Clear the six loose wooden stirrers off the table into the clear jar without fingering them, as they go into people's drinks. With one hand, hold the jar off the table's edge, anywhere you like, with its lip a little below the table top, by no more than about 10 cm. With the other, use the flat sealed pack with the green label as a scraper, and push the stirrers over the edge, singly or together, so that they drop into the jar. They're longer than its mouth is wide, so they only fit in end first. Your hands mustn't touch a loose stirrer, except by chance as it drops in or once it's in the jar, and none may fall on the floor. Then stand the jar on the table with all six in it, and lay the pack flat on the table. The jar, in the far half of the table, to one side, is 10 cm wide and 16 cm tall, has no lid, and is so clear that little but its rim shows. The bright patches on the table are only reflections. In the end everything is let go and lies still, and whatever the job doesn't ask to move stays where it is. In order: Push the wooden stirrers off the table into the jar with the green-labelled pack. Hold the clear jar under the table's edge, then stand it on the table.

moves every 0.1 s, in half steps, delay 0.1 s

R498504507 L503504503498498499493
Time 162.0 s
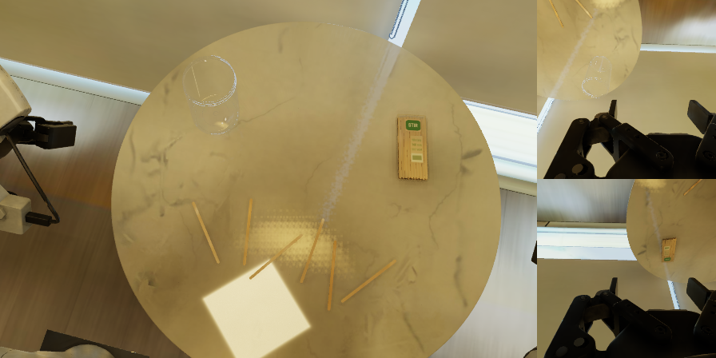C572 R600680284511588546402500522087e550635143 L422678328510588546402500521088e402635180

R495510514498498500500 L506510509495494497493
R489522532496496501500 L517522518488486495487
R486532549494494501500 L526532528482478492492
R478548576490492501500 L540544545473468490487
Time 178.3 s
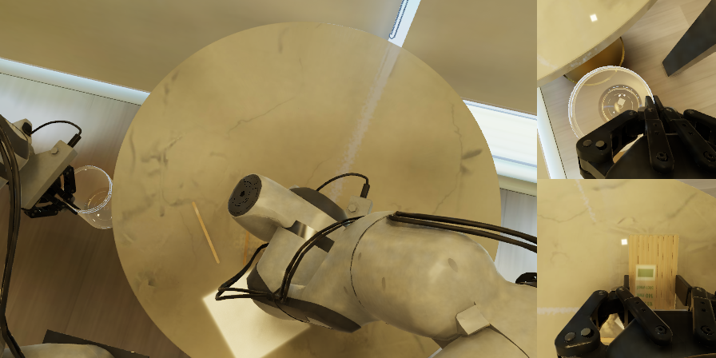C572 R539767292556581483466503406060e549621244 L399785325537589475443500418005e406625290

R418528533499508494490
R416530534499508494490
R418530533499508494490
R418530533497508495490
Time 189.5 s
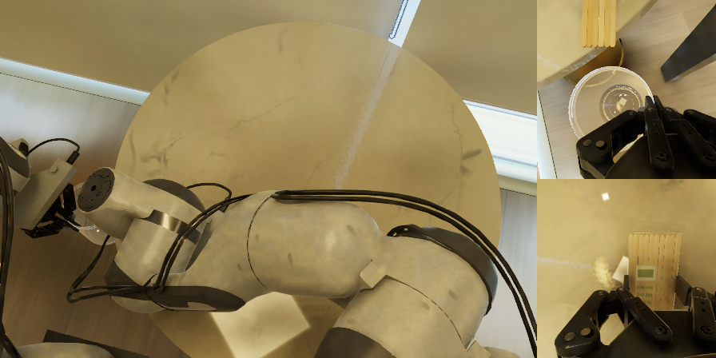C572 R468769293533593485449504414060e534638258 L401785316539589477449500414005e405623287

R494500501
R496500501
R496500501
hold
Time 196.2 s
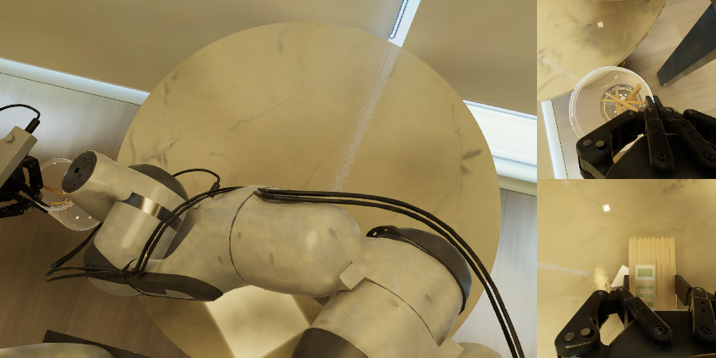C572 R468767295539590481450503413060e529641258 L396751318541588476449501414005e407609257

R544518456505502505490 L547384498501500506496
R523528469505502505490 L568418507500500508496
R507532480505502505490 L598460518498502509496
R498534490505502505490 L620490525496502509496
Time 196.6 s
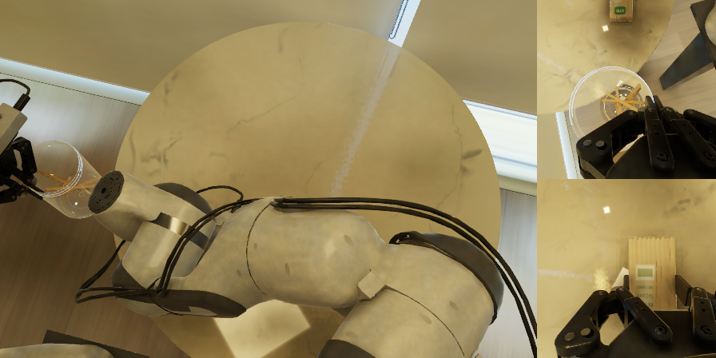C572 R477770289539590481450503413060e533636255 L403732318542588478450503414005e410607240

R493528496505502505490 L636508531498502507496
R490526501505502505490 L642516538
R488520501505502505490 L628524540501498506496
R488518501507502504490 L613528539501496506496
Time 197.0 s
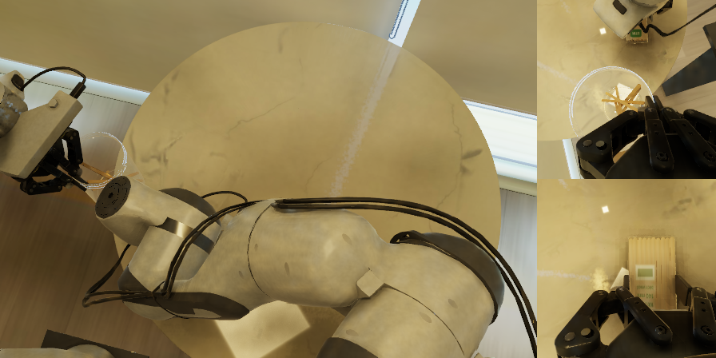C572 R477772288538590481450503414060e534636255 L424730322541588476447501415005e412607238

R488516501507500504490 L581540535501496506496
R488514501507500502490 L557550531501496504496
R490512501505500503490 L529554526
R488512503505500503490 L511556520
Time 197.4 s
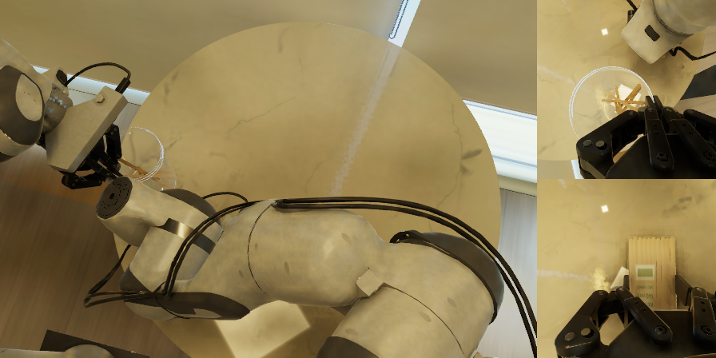C572 R477773288538591481449503414060e534636256 L437733325541588476448501415005e414607241

R490512501 L503548518
R492508500 L502540516
R493504498 L502530516
R496500499 L504524516
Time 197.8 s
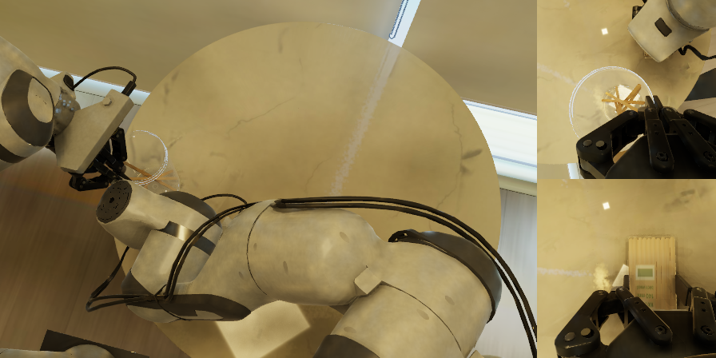C572 R476774289537591483449504414060e533637256 L437738325541588475450499414005e414607246

L503520514
L503518514505502503496
L502516514505502503496
L502516514505502503496
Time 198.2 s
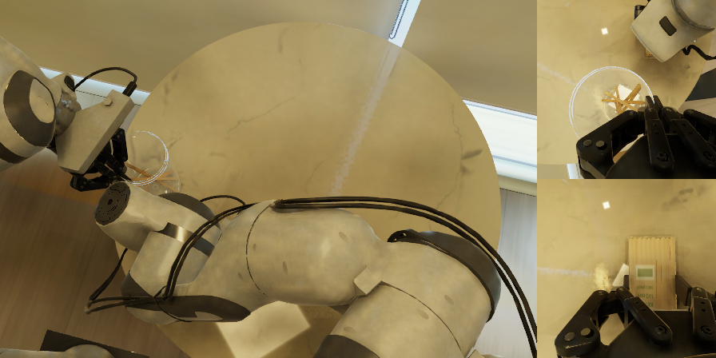C572 R476774288537592483449504414060e533637256 L438738325540588476450499414005e415607246

L503516512
L502512508
L501510504
L498508500
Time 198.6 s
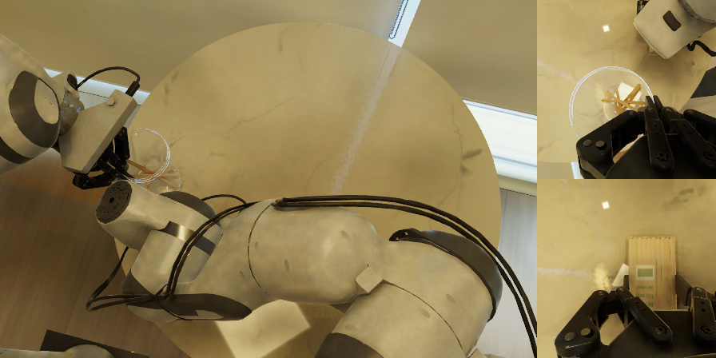C572 R476774289536592483449504414060e534637256 L438739327540589477449501414005e415607247

L498508500
L498508500
L498508500
L498508500
L498506500
L500506500
L500506500
L500506500
L500506500
L500506500
R500500500500500500527 L500506500498500500540
R500500500500500500527 L500506500498500500540
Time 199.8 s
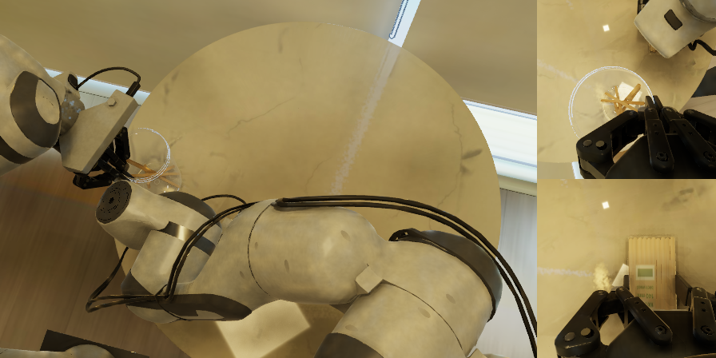C572 R476774288536592483449504414060e534637256 L438740327539589478449501414005e415607248

R500500500500500500527 L500504500498500500538
R500500500500500500520 L500496500500500500528
R502496500500500500511 L499486504502500500519
R501494498 L500478506502500500510
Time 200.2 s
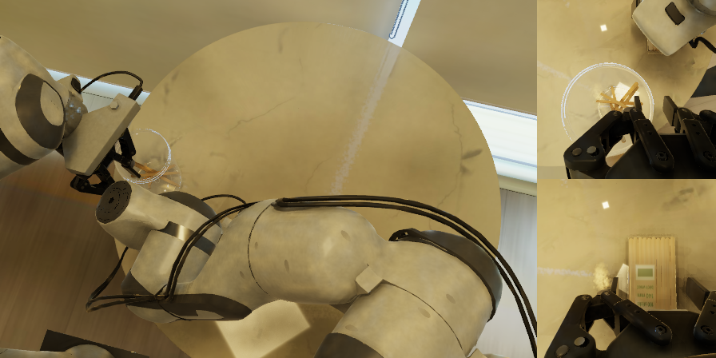C572 R476774289536592483449504414086e534637256 L438742326539589476449499414038e415607250

R507470494 L490460511
R513448493 L482442511
R523412486 L467412515
R534382481 L451386517
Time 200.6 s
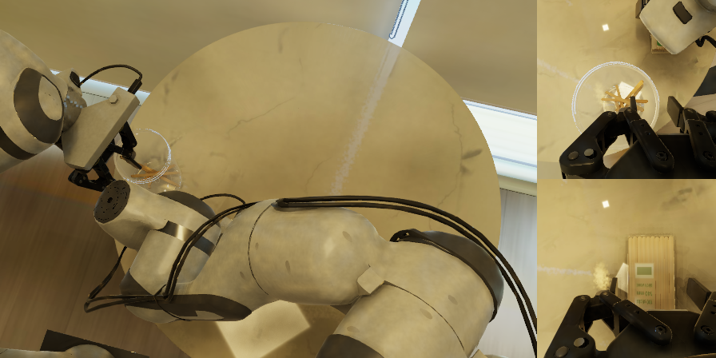C572 R475772289536592483449504414087e534635255 L438739329539589477449501414044e415607249

R543364473 L438372516
R549360467 L434368515
R547384467 L444390506497498505500
R543410468 L452414500495498505500
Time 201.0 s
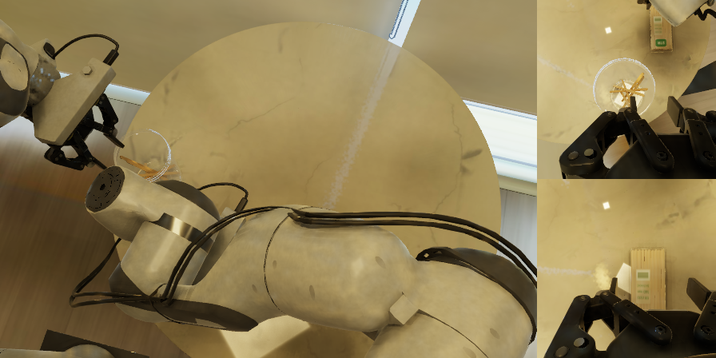C572 R477756288536592483449504414087e539627249 L432725334541589478448503415044e414607244

R536446470 L466446490495498505500
R530472474 L473466484493498506500
R525488477 L477478481493498506500
R519494479 L479482481493496506500
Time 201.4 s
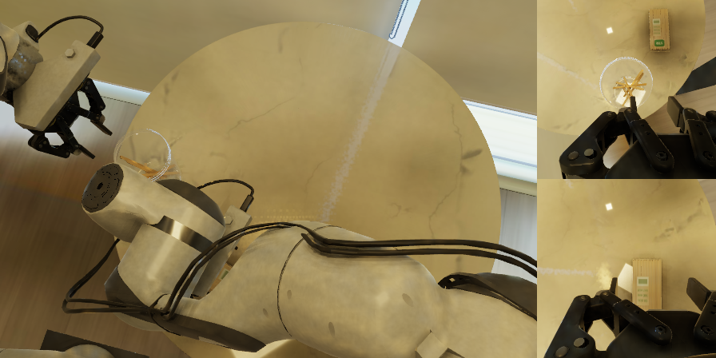C572 R480747287536592485450506414087e542622242 L430718336541589479448504415044e413607242

R516492481 L479482483493496506500
R514490482 L479482483493496506500
R513490486 L482482486495498505500
R510490491 L487484491
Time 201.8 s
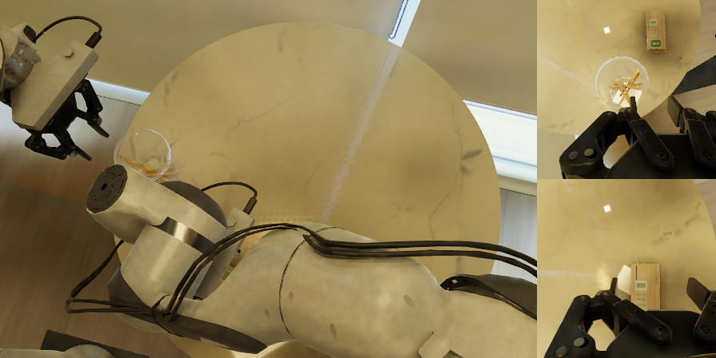C572 R481748285536592483449504414087e542621242 L428717334540589477448501414044e413607242

R507492494 L494490493
R503496497 L499496496
hold
L502506500
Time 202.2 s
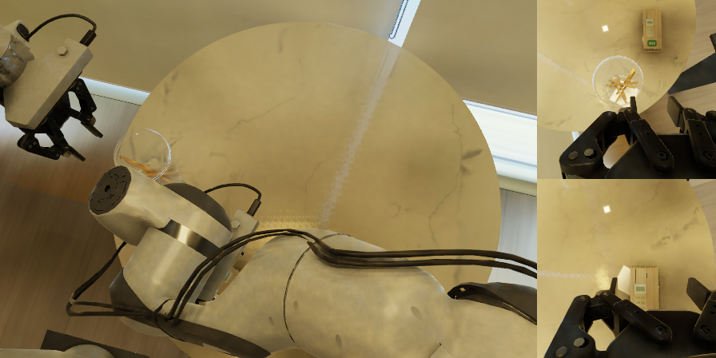C572 R483746284536592483449504414087e543620240 L427715333539589476449500414044e413607240

R499504502 L502506500
R497504503 L502506500
R497504503 L502506500
R497504503 L502506500
R497504503 L502506500
R497502503 L502506500
R497502503 L502504501
R497504503 L501502504
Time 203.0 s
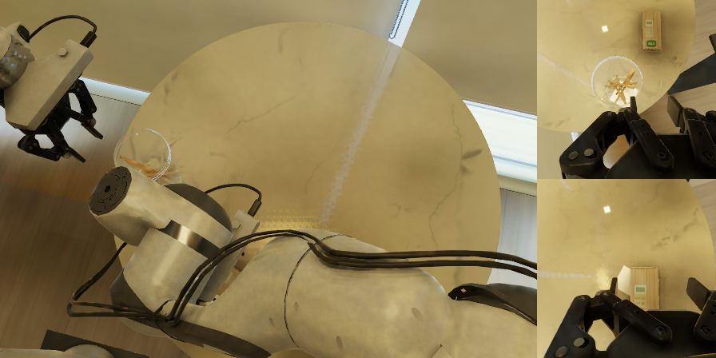C572 R483746284536592483449504414087e543620240 L427715333539589476449499414044e413607240

R497502503 L501502504
R497502503 L501502504
R497502503 L501502504
R497500503 L501502504
R497500503 L501500504
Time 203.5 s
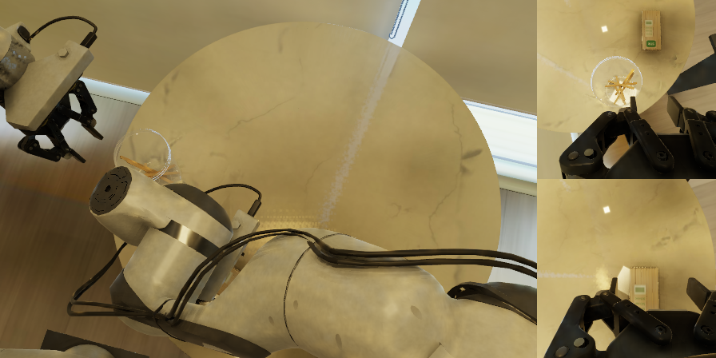C572 R483747284536592483449504414087e543620240 L427716333539589476449499414044e413607240

L501500504
L501500504
hold
hold
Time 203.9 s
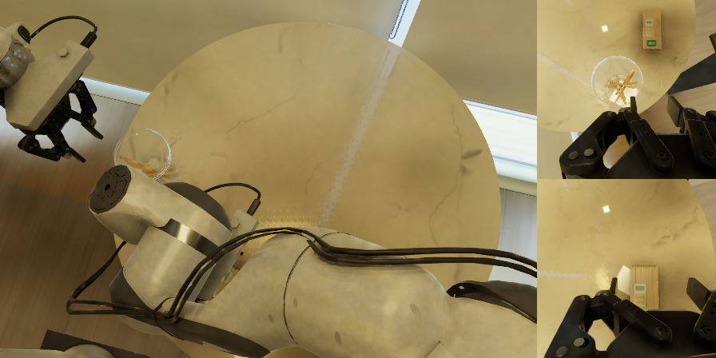C572 R482747285536592483449504414087e543620240 L427716333539589476449499414044e413607240

hold
hold
hold
hold
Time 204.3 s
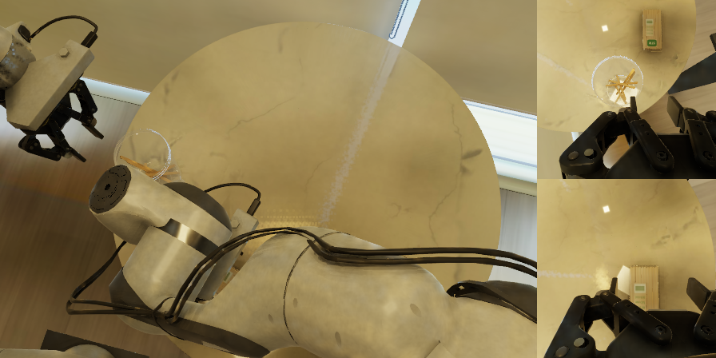C572 R482747285536592483449504414087e543620240 L427716333539589476449499414044e413607240

hold
hold
hold
hold
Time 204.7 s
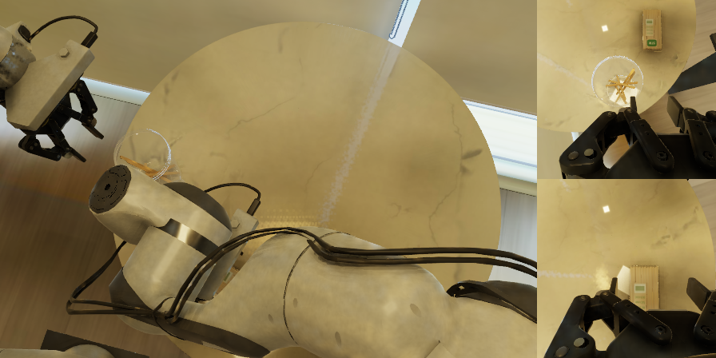C572 R482747285536592483449504414087e543620240 L427716333539589476449499414044e413607240

hold
hold
hold
hold
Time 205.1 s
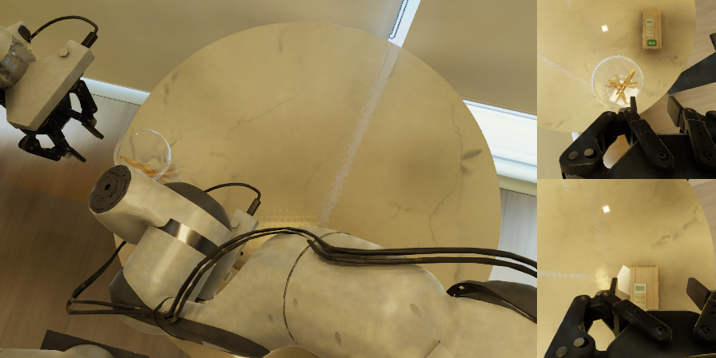C572 R482747285536592483449504414087e543620240 L427716333539589476448500414044e413607240

done
